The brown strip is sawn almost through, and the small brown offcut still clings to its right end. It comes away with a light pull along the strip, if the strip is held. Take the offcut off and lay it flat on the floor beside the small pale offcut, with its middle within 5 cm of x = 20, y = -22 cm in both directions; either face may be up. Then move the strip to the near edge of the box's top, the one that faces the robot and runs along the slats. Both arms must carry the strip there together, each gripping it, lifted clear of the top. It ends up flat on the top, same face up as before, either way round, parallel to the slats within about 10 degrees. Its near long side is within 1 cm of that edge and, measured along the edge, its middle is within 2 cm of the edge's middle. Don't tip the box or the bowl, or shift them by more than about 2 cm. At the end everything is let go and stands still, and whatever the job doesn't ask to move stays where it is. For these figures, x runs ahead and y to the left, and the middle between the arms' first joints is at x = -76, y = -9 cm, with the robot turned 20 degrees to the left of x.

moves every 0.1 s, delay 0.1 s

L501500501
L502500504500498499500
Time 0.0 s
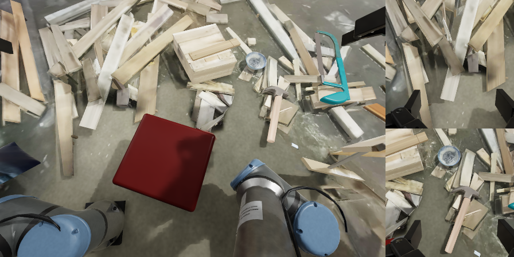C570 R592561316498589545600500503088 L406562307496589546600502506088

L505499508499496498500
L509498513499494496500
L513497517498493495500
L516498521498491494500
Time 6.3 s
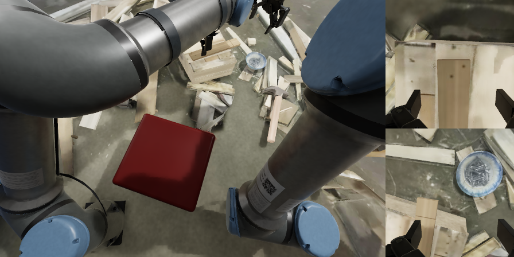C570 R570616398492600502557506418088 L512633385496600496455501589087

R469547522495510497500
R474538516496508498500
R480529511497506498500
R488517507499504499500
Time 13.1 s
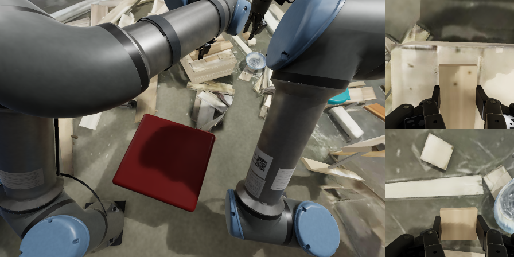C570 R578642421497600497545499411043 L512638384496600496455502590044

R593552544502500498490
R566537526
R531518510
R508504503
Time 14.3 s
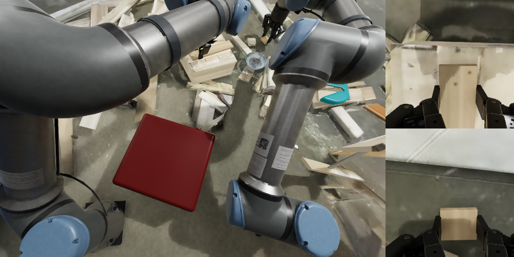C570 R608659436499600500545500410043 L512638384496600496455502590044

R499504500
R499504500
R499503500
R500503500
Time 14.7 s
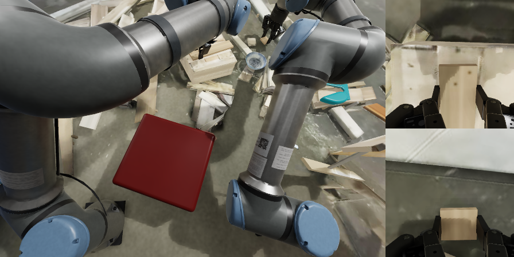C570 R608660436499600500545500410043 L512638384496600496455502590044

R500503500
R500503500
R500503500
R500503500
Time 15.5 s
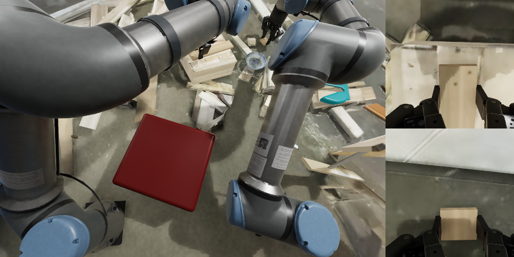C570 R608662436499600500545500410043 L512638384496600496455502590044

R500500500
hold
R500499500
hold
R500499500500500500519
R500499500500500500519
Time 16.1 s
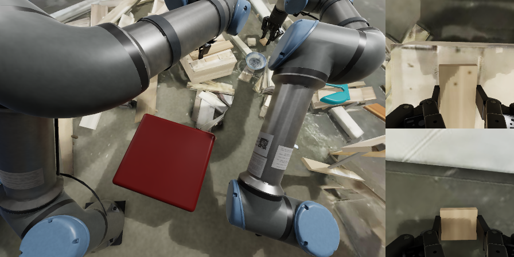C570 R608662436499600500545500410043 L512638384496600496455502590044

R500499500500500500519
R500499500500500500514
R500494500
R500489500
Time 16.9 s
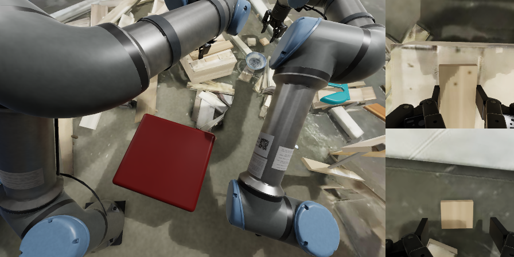C570 R608655435499600500545500410074 L512638384496600496455502590044

R471460484500500500513
R469466483
R478481488
R491490495
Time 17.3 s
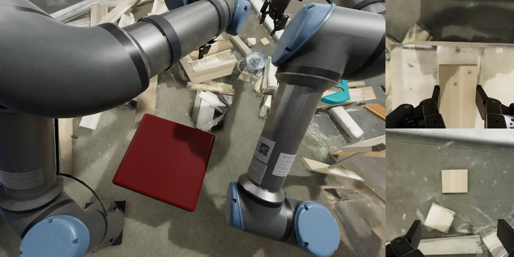C570 R598642430499600500545500411088 L512638384496600496455502590044

hold
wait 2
R487497496
R454492484499500500500
R412486465499500501500
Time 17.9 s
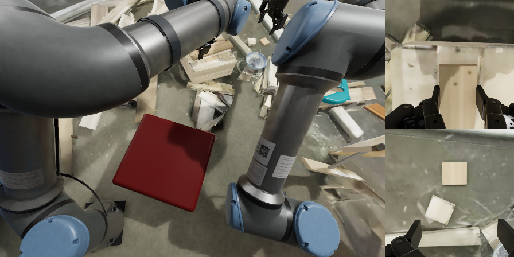C570 R592640428499600500544500410088 L512638384496600496455502590044

R383483446498500502500
R380484433
R397488432498500501500
R431492448
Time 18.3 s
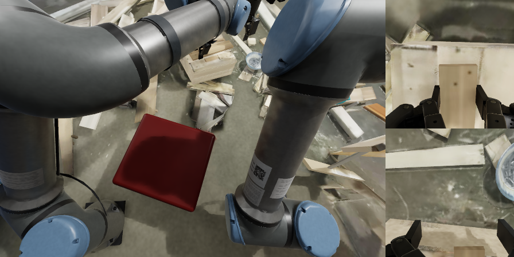C570 R556635410497600498544499410088 L512638384496600496455502590044

R468496475
R492499494
hold
hold
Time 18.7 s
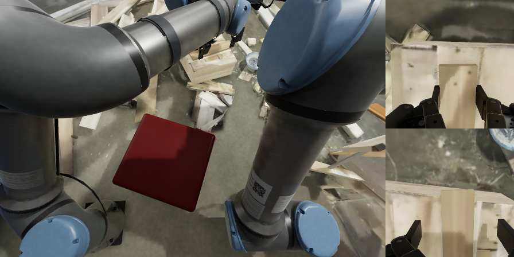C570 R544634400497600497545499410088 L512638384496600496455502590044

hold
R500502500
R500504500
R500505500
R500506499
R500505499
R500506499
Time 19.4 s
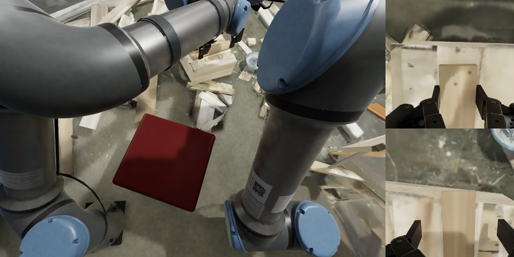C570 R544635400497600497545499410088 L512638384496600496455502590044

R500505500499500501500
R500505500
R501504499
R501504500
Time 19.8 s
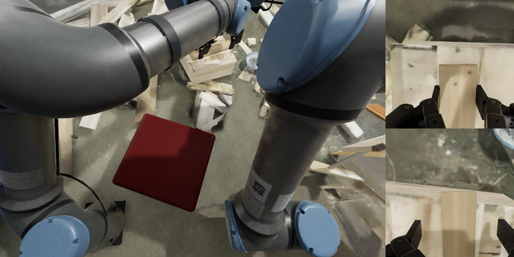C570 R543636400496600496545499410088 L512638384496600496455502590044

R501504499
R500504500
R500504499
R500504500
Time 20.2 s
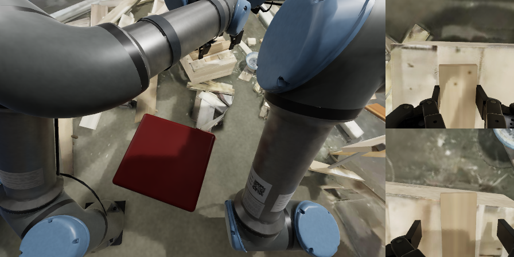C570 R544637400496600496545499410088 L512638384496600496455502590044

R500504499
R500504500
R500504499
R500503499
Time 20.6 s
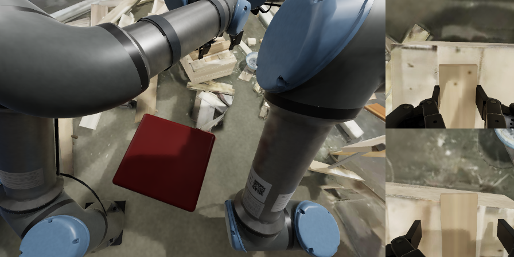C570 R544638400496600496545499410088 L512638384496600496455502590044

R500503499
R500502500500500500460
R500501500500500500460
R500502499499500500460
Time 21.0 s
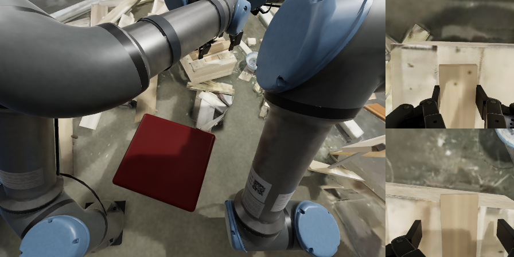C570 R544639400496600497545499410079 L512638384496600496455502590044

R500501499499500500460
R500501500500500500460
R500500501500500500460
R500500500500500500460
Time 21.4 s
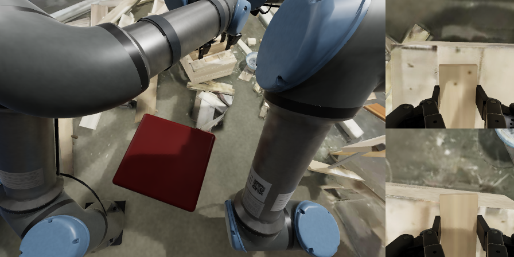C570 R544639400496600496545498410044 L512638384496600496455502590044

R500500500500500500460
R500500500500500500460
hold
hold
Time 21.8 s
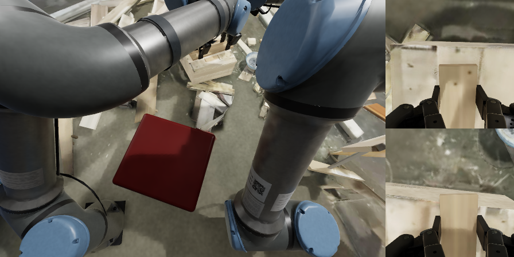C570 R544639400496600496545498410044 L512638384496600496455502590044

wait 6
R500497500 L500498500
R500495500 L501495500
R501491500 L501491500
R501488500 L501488500
R501487497 L501487498
R502487495 L502487496
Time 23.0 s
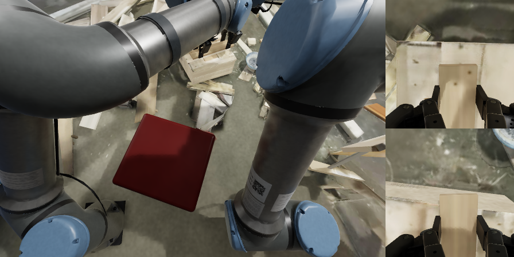C570 R544637399496600495545498411044 L512636384496600496455502589044

R502489493501501500490 L502489494501501499490
R502491491 L502491493
R503494488500502500490 L502494490500502500490
R504496486500502500490 L502495488500502500490
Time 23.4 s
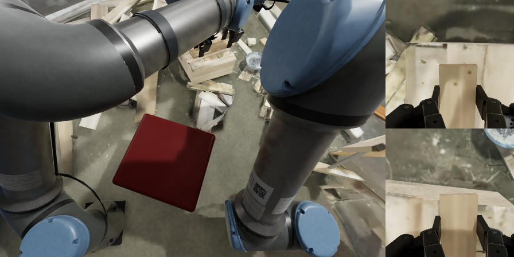C570 R544634397496600496544498410044 L512633381497600496456502590044

R503498483500503500490 L502497486500503500490
R503498484 L502497487
R504498484500503500490 L503497487500503500490
R503498486 L502497488
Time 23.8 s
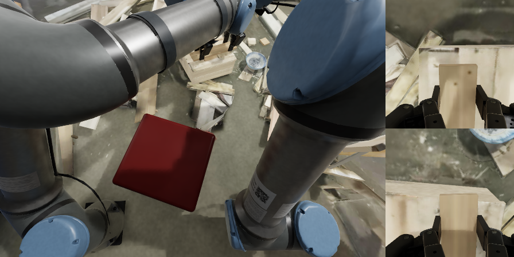C570 R545633391496600496541498409044 L513632377496600496459502591044

R502498489 L502498491
R502498491501502500490 L502498492501501499490
R503498490 L502498492
R503498489 L502497491501502499490
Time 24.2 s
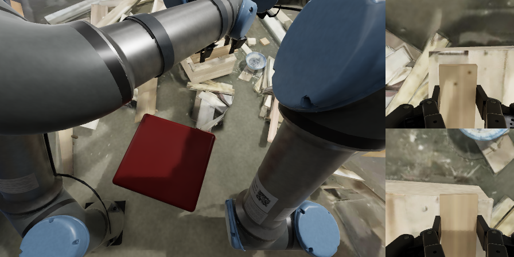C570 R546633387496600496539498408044 L513633373497600496461502592044

R502498493 L502497495
R501500494500501500490 L501499496
R501501495 L501500496
R502502493 L501501494500501500490
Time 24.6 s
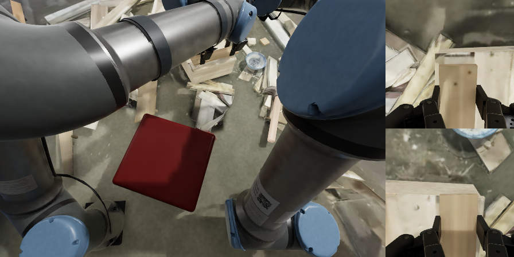C570 R546633385496600496538498408044 L514633371497600496462502592044

R502501495500501500490 L502500496
R502502495 L501501496
R501502496 L501501497
R501503496 L501502497
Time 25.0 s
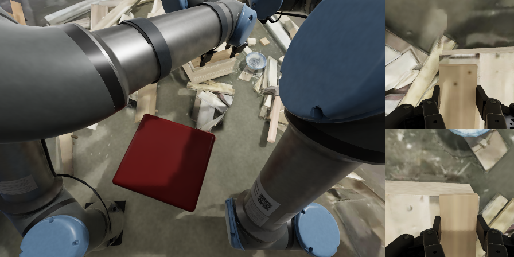C570 R547634382495600496537498407044 L514634369497600496463502593044

R501502497 L501502498501501500490
R501502497 L500501498
R501502498500501499490 L500501499
R501502499 L501501499
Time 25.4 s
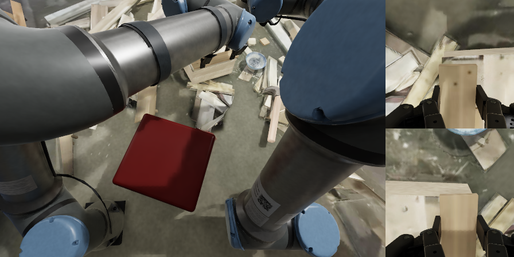C570 R547635382495600496537498407044 L514635368496600496463502593044

R501502499 L501501500
R500503499 L500502499
R500503499
R500503499 L500502499
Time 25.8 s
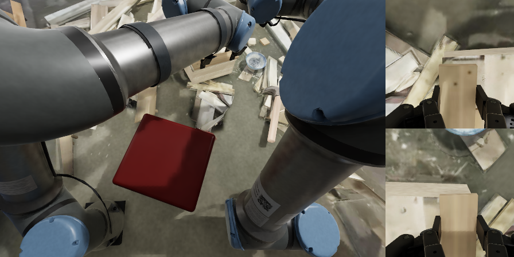C570 R547636381496600496537498407044 L514636368497600497463502593044

R500503499 L500501499
R500503499 L501502500
R500503499 L500502500
R501504500 L501502500
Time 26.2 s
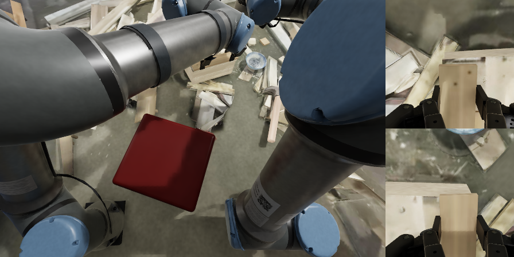C570 R547637381496600496537498407044 L514636368496600497463502593044

R501503500 L501502500
R500504499 L501502500
R500503499 L501503500
R500503499 L500503500
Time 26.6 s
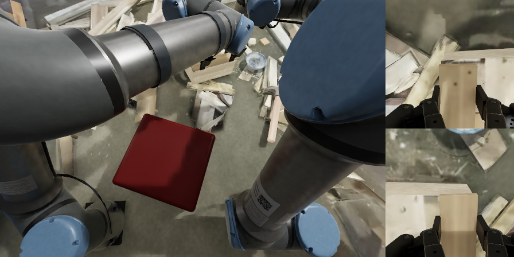C570 R547638381496600496537498407044 L514637368496600497463502593044

R500502500
hold
hold
hold
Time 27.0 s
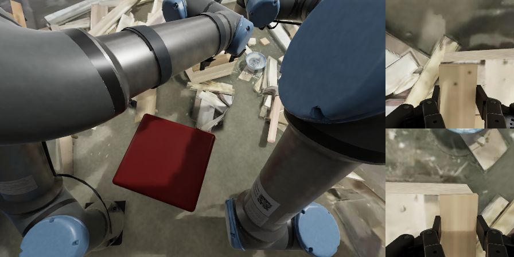C570 R547638381496600496536498407044 L514638368497600497463502593044

R500500500500500500518 L501500500500500500518
R500500500500500500518 L501499500500500500518
R500500500500500500536 L500499500500500500535
R500500500500500500531 L500499500500500500529
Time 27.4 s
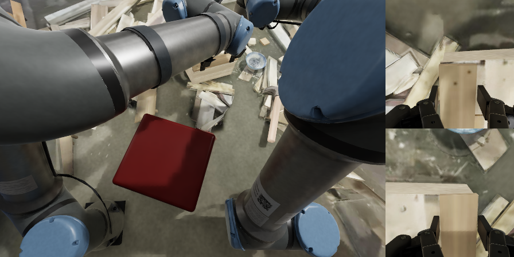C570 R547638381496600496536498407054 L514638368497600497463502593056

R500495500500500500527 L501494500500500500525
R500490500500500500515 L501490500500500500512
R501478500500500500508 L501478500500500500508
R501469500 L500469500
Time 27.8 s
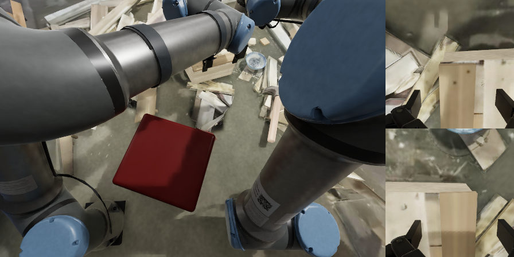C570 R547636381496600495536497407088 L514635368496600496463502593087

R500463500 L500462500
R500463500 L500463500
R500470501 L500470501
R500477501 L500477501
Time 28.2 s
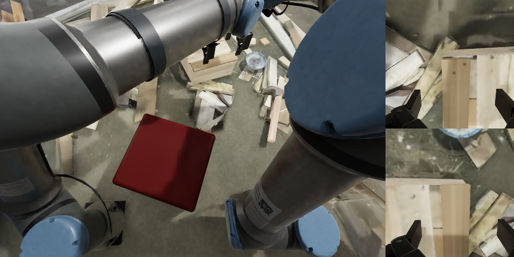C570 R547624381496600496536497407087 L514623368496600496463502593087

R500488501 L500488500
R500493500 L500493500
R500498500 L500497500
R500498500 L500498500
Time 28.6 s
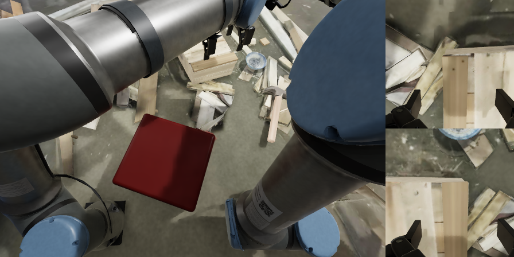C570 R547621381496600496536497407087 L514620368496600497463502593087

L500498500
L500498500
hold
hold
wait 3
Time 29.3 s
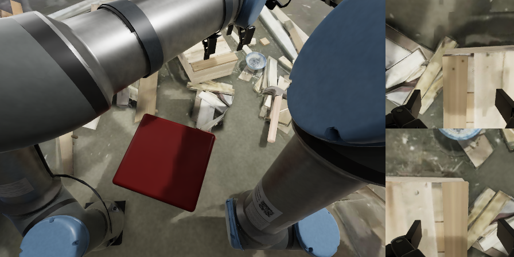C570 R547621381496600496536498407087 L514620368496600497463502593087

hold
hold
hold
hold
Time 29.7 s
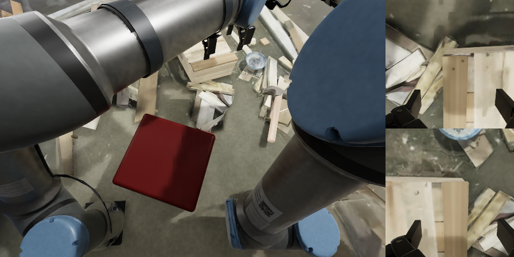C570 R547621381496600496536498407087 L514620368496600497463502593087

hold
hold
hold
hold
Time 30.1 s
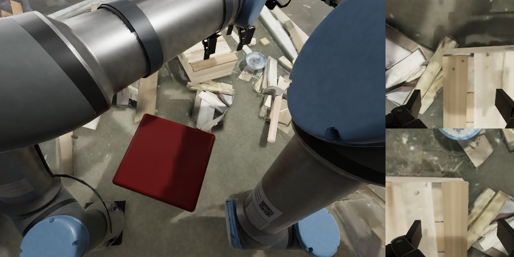C570 R547621381496600496536498407087 L514620368496600497463502593087

done
